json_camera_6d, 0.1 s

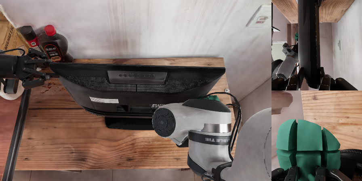R 259 86 783, 55 4 83, -82 18 54, 30. L -258 -67 678, 98 5 20, -3 -93 37, 37. Camera 975, 0 -40 -92
{"right": {"position": [0.259, 0.086, 0.783], "rotation": [0.134, 0.982, -0.131, -0.822, 0.184, 0.540], "gripper": 0.030}, "left": {"position": [-0.258, -0.067, 0.678], "rotation": [-0.207, 0.367, 0.907, -0.028, -0.929, 0.370], "gripper": 0.037}}

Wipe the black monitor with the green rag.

{"right": {"position": [0.253, 0.104, 0.828], "rotation": [0.123, 0.986, -0.117, -0.861, 0.164, 0.481], "gripper": 0.000}, "left": {"position": [-0.258, -0.067, 0.678], "rotation": [-0.207, 0.367, 0.907, -0.027, -0.929, 0.370], "gripper": 0.000}}
